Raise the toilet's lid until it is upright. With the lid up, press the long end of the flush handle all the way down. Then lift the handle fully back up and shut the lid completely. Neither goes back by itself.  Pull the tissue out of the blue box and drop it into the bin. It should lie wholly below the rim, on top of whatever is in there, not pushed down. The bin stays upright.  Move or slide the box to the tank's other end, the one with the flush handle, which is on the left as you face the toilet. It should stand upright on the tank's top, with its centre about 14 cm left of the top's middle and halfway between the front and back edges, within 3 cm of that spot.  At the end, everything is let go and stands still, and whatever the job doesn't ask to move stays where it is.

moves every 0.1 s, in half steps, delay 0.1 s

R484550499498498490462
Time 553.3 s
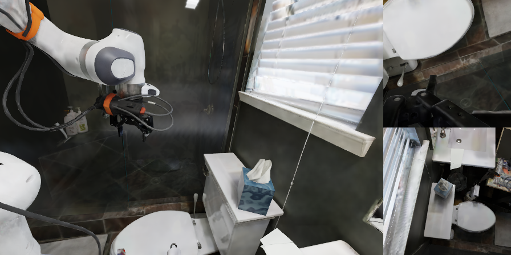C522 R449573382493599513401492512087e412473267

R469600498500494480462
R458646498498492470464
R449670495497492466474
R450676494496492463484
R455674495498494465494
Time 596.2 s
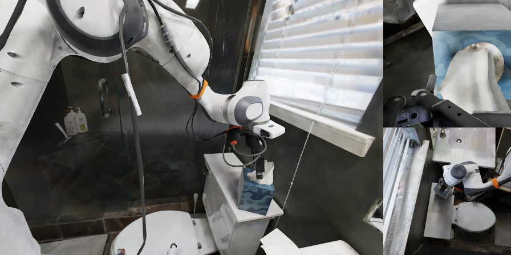C522 R572596375525597493523501597087e457490329

R494500500
R493500502
R492500500
R493500499
R494500497
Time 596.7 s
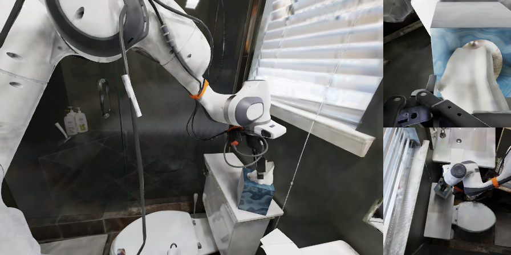C522 R573596375525597494522500597087e458490328

R493502496
R494502494
R496502496
R499500499
hold
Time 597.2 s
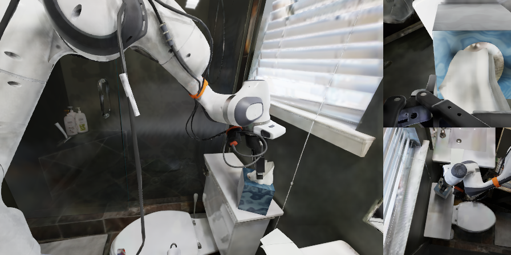C522 R572596375525597494522500597087e457490328

hold
hold
R501500501500500500460
R501500501500500500460
R501500501500500500460
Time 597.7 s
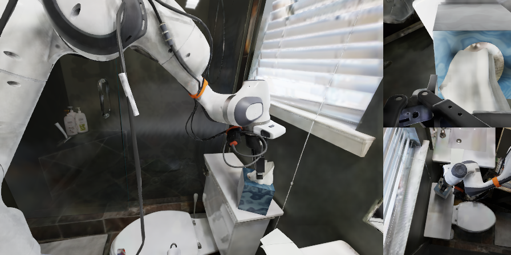C522 R572596375525597494522500597080e457490328

R501500501500500500460
R501500501500500500460
R500500500500500500460
R500500500500500500460
R500500500500500500460
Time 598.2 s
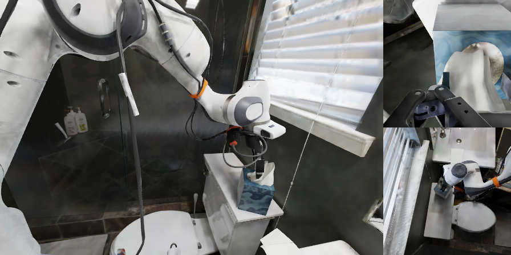C522 R572596375525597494522500597061e457489328

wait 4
R491472497
R483442495
R446432478
R406432459
R369466437492484506490
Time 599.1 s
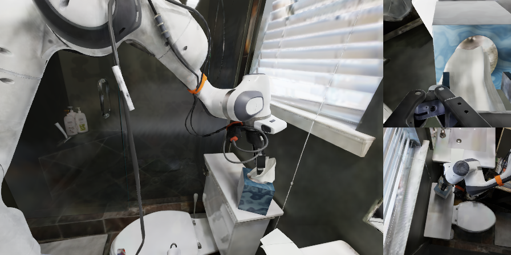C522 R571590375526596496522498597060e454487325

R349496421487470507490
R344534411486452509490
R350560408487442507490
R367586411489444506490
R384602413489450503490
